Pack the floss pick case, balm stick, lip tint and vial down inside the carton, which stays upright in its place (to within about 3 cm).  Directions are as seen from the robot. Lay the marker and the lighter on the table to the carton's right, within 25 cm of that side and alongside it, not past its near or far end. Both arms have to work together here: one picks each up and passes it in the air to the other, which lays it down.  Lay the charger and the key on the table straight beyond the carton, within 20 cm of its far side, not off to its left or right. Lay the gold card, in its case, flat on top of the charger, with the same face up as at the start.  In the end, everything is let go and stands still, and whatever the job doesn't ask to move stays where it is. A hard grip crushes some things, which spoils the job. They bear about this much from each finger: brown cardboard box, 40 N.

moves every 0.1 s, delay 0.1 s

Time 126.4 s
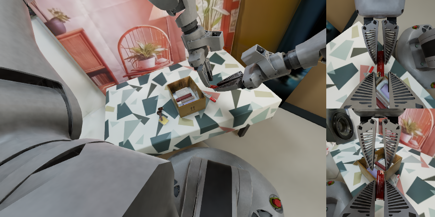C552 R535619358432564536546499589022e612571248 L526613363527595486454500411033e451483325 E525554

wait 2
L497501502501501500500e498500500
L488503506503504501500e493501500
L477505510505509501500e486502501
L466508512506513501500e479503501
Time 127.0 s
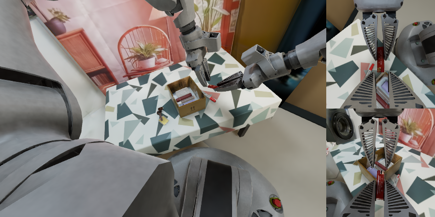C552 R535619358432564536546499589022e612571248 L522614365525596488451502413033e449483325 E525554

L457510512507515502500e474505500
L451512509507517503500e471506499
L446514505506519505500e469507498
L444516501505520506500e469509497
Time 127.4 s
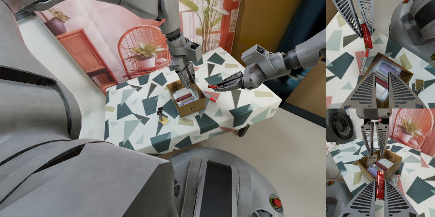C552 R535619358432564536546499589022e612571248 L502619370517598493432507427033e439485325 E525554

L444517497504519506500e470509496
L448516493503518506500e472509495
L456513492502515505500e476508495
L466510492501512504500e482506496
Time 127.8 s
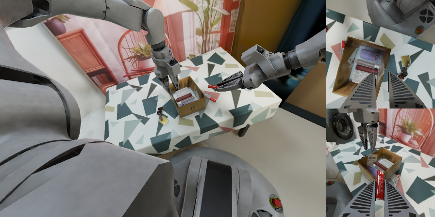C552 R535619358432564536546499589022e612571248 L480626369506600496416503447033e429488323 E525554

L480506495500508502500e489504497
L493502497500503500500e496502499
L498501498
hold
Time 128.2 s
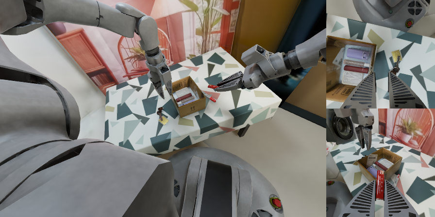C552 R535619358432564536546499589022e612571248 L472629367502600496411500454033e424490322 E525554

L502499501
L502500501
hold
hold
hold
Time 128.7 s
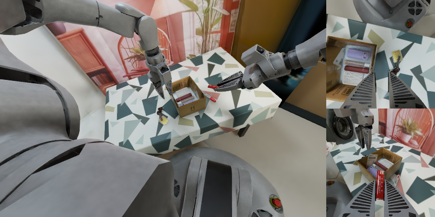C552 R535619358432564536546499589022e611572249 L472629367503600496411501454033e424490322 E525554

hold
R500503506501502500500e498502501
R500511523501505501500e491506508
R499523543501510503500e480512517
R498533558501514503500e471516523
R495542563501516502500e464517527
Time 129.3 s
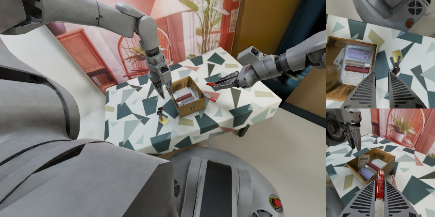C552 R535625369435562543555500583022e607574253 L472629367503600496411501454033e424490322 E525554

R493550560500516501500e459515528
R493551552500515499500e458513526
R493547541500513498500e460509522
R492538529500510497500e467506517
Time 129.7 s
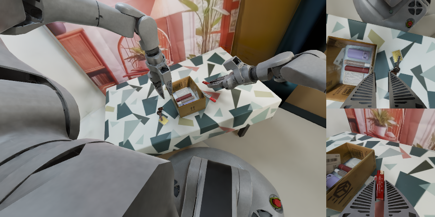C552 R533645390445562556572501569022e592580262 L472629367503600496411501454033e424490322 E525554

R495523517500506498500e478503511
R497508508e490500506
R501501504
R502500502
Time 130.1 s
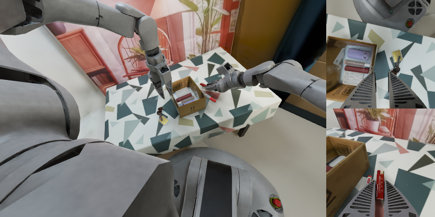C552 R531653396451564559577500564022e584582265 L472629367503600496411501454033e424490322 E525554

R502499502
R501500502
R501500502
hold
R501503501
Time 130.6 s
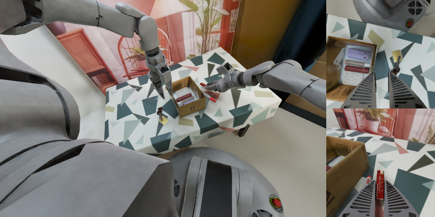C552 R531653396451563560577500564022e584582265 L472629367503600496411501454033e424490322 E525554

R501506500500499499500
R501507500
R500503501
R500503500
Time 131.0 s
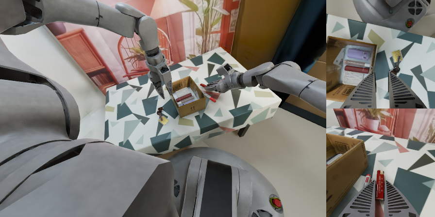C552 R531655397451564559577499564022e584581266 L472629367503600496411501454033e424490322 E525554

R500505500
R500505499
R499503499500500499514
R499502499500500499508
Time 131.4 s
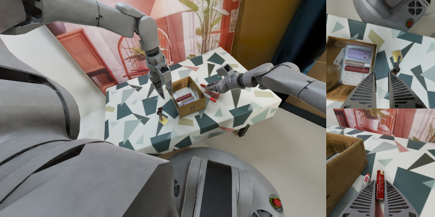C552 R531656397451564560577499564023e583582266 L472629367503600496411501454033e424490322 E525554

R500502498
R500503498
R501503498
R501503498
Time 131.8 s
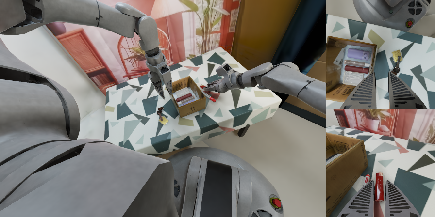C552 R531656397451564560577498564030e583582266 L472629367503600496411501454033e424490322 E525554

R501497497
R502490496
R504485497
R503489499
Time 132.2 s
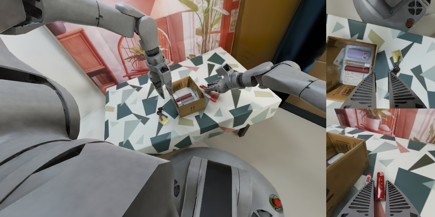C552 R531654396452564559576498565030e584582265 L472629367503600496411501454033e424490322 E525554

R502495500
R501497501
R501497501
R500497501
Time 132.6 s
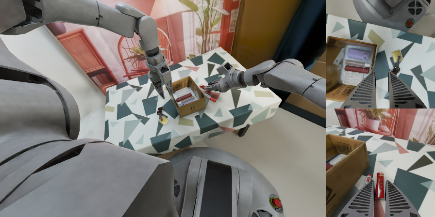C552 R532653395452564559576498565030e586581265 L472629367503600496411501454033e424490322 E525554

R500498501
hold
hold
R504494500e504499499
R514482497500501502500e514496494
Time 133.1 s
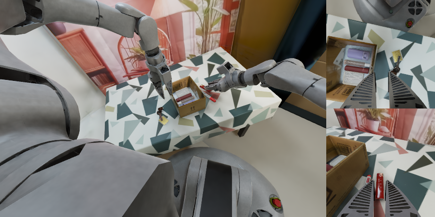C552 R532652396452564560577498564030e587581264 L472629367503600496411501454033e424490322 E525554

R526465492500502503500e527493488
R537452485e538489482
R539446476500501500500e543485477
R536447469e543482474
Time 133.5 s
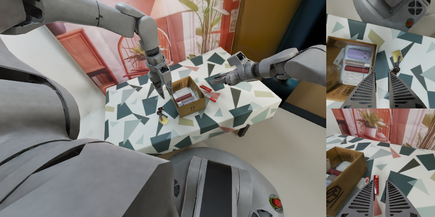C552 R541637391450562560578502563030e596578260 L472629367503600496411501454033e424490322 E525554

R532453466500499498500e538481474
R525464468500498496500e530483477
R515478477500498497500e519488485
R506491490e508494493
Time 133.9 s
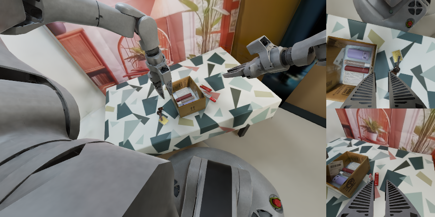C552 R552620380451563560577500564030e610572252 L472629367503600496411501454033e424490322 E525554

R502498498
hold
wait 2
L491511503500505503500e507506506
L472537509501517510500e519520516
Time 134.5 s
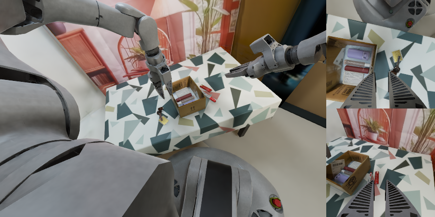C552 R553619378451564560577499564030e611571250 L472629367502600496411500455033e425491323 E525554

L457558508500526515500e527533522
L461553498497522513500e523532518
L480528493497510507500e512518509
L495508496499503502500
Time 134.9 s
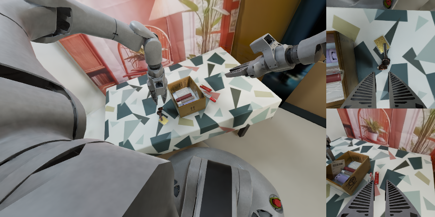C552 R553618378451563560577499564030e611571250 L458646370485599498403485481033e432499329 E525554

hold
hold
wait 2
L502500501500496498500e496500499
L508502504502487493500e488501496
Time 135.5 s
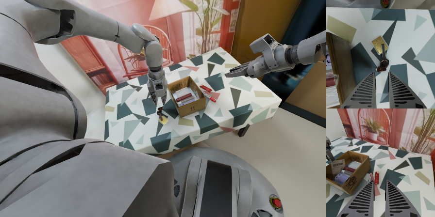C552 R553619378451564559577499564030e611571250 L458647369485599498403485482033e432501329 E525554

L515502509504476487500e476501493
L515501516505467483500e467502488
L509499524506461482500e463504485
L499498527506460484500e462506483
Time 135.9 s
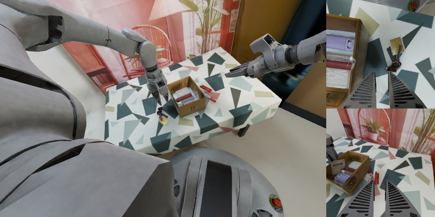C552 R553619378451564559577499564030e611571250 L464648374503600501414504449033e424501326 E525554

L490497525505463487500e466506483
L485499519504469490500e473506485
L488499512502480494500e482504489
L494499505501491498500e492502495
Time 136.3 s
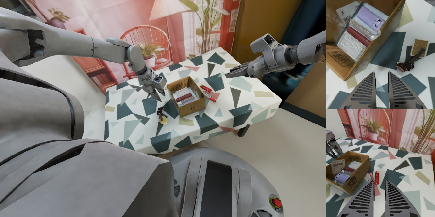C552 R553619378451564559577499564030e611571250 L460648382516598513447520417033e412504320 E525554

L499499502
hold
hold
hold
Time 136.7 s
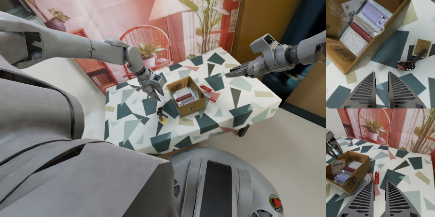C552 R553619378451564559577499564030e611571250 L459648383516598514451521415033e411504319 E525554

L503498501500497498500e497500498
L508495503501489494500e494498495
L512491505502480491500e489497491
L507489503503473490500e485496487
L498492495501468492500e482497484
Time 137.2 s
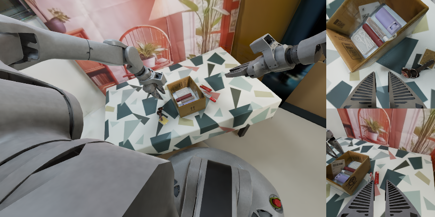C552 R553619378451564559577499564030e611571250 L463646384522596520471526408033e408504317 E525554

L489494484499468495500e481499483
L481500470497471499500e482500483
L479502462495476501500e485501485
L483502463495483503500e488502488
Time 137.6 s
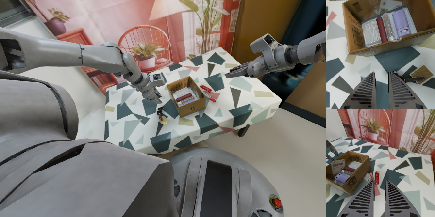C552 R553619378451564559577499564030e611571250 L458646375517595526514524404033e402503311 E525554

L489500475496491502500e493502492
L495500488498497501500e496501496
L499499498
hold
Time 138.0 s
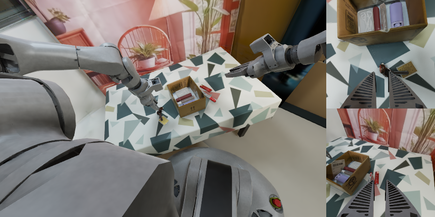C552 R553619378451564559577499564030e611571250 L454646366511597523524520405033e399504308 E525554

hold
hold
L501504500500499499495
L502508501500499499495
L502513501499500500495
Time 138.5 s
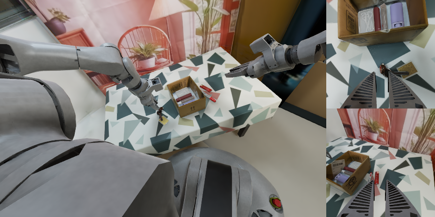C552 R553619378451564559577499564030e611571250 L454647366512596524525520405030e399504308 E525554

L502515502
L501514501
L500513500
L501510501
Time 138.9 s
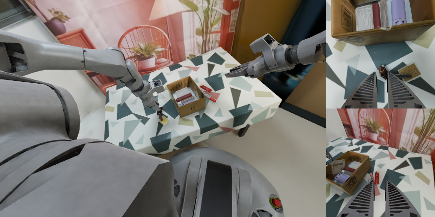C552 R553619378451564559577499564030e611571250 L455652367511597523525520405027e402505312 E525554

L501508501
L501504501500500499495
L501502501500500499495
L501501501501500500490
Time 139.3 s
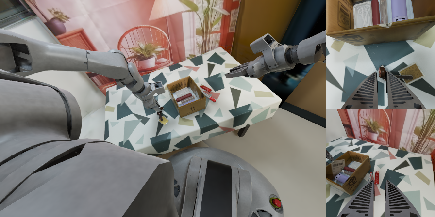C552 R553619378451564559577499564030e611571250 L455654368512597523525519405023e404506313 E525554

L500500501500500500490
L501500500500500500491
L501500500500500500494
L501500500500500500495
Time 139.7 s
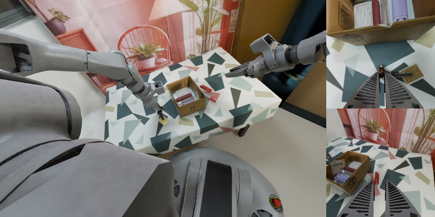C552 R553619378451564559577499564030e611571250 L455654368511597523525520405012e404506313 E525554

L500500500500500500495
L500500500500500500505
hold
L500494500
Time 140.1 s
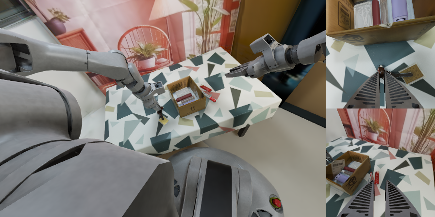C552 R553619378451564559577499564030e611571250 L455654368511597523525520405012e404506313 E525554

L500488500
L500484500
L500483501
L499486501
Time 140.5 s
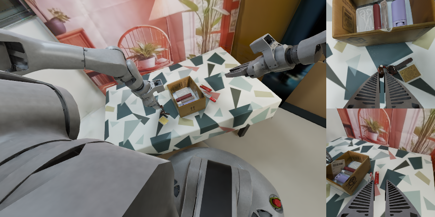C552 R553619378451564559577499564030e611571250 L455650368512597523525519405012e402504312 E525554

L499486501
L499485501
L500483502
L500483502
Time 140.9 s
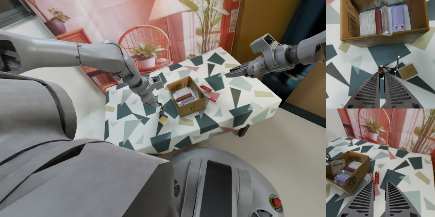C552 R553619378451564559577499564030e611571250 L455645368512597523525519405012e400503309 E525554

L500486501
L500492501
L499497500
hold
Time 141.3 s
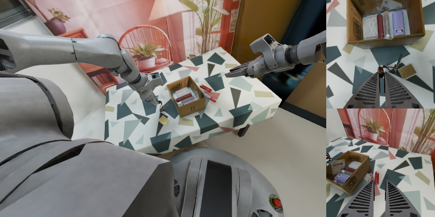C552 R553619378451564559577499564030e611571250 L455641368512597523525520405012e399501307 E525554

hold
L497500502e500500500
L492501510500497501500e504497504
L485502523501492501500e511494510
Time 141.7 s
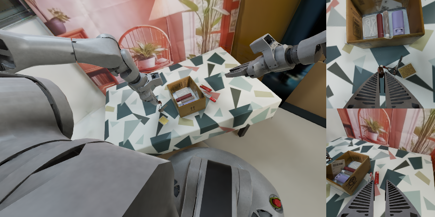C552 R553619378451564559577499564030e611571250 L454641368511597523526519405012e400501308 E525554

L482504535503489502500e519492516
L481503546504487503500e526492521
L484502553505485502500e532494525
L489502558506484501500e536497527
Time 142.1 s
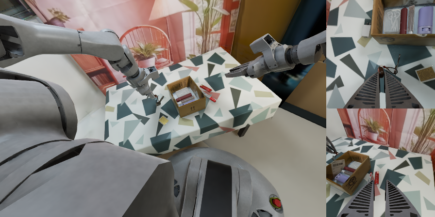C552 R553619378451564559577499564030e611571250 L448641383505596528541524412012e407498314 E525554

L498500563508483500500e540501527
L507500563509483500500e543506527
L514501559509484499500e544511525
L520503552508485498500e542514521
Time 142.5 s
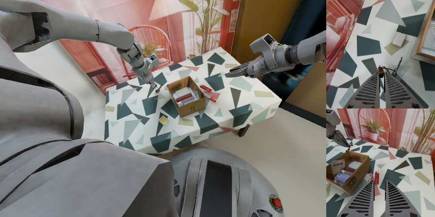C552 R553619378451564559577499564030e611571250 L448639408498592539562532428012e422499324 E525554

L524503543507487497500e538515517
L523505533506489497500e532515513
L519504524505492497500e524512509
L512503514503495498500e515508505
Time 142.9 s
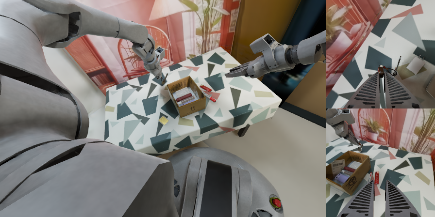C552 R553619378451564559577499564030e611571250 L456640424494588546575535443012e435504331 E525554

L506501506e507504502
L502500503
L501499502
L501499502
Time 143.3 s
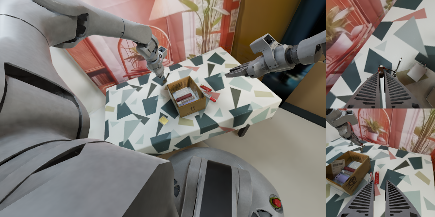C552 R553619378451564559577499564030e611571250 L458641426494588548577535446011e438505332 E525554

L501499502
L501499502
hold
hold
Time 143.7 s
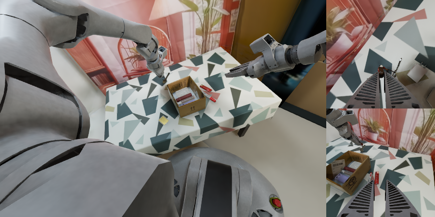C552 R553619378451564559577499564030e611571250 L458641426494588548577535446011e439506332 E525554

L505502508501497499500e510505502
L518506523504490497500e531515507
L532510533506486495500e547525508
L532510527506489495500e541524505
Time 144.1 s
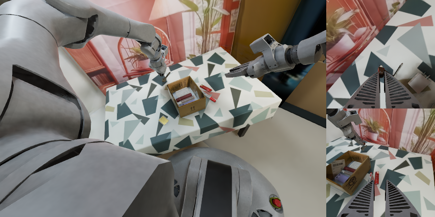C552 R553619378451564559577499564030e611571250 L463641433492586550583534456011e444508333 E525554

L517508511503495498500e521513502
L503503502
L498501500
hold
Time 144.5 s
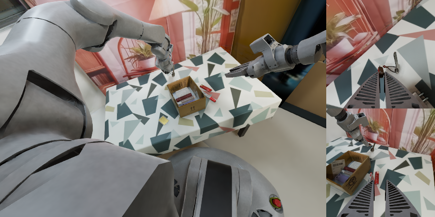C552 R553619378451564559577499564030e611571250 L469643438491584553587532463011e453514335 E525554

hold
hold
L499507499
L499513499
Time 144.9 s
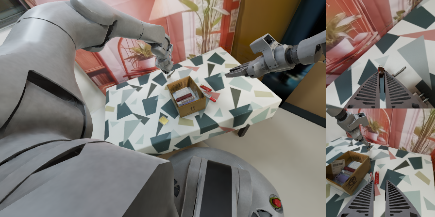C552 R553619378451564559577499564030e611571250 L469644438491584553587533463011e453514335 E525554

L500515499
L501514499
L501513500
L501513499
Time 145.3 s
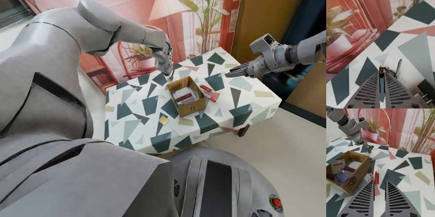C552 R553619378451564559577499564030e611571250 L468648438490584553587533464010e455518335 E525554

L502514497499501501500
L502512495
L503513492
L500508498
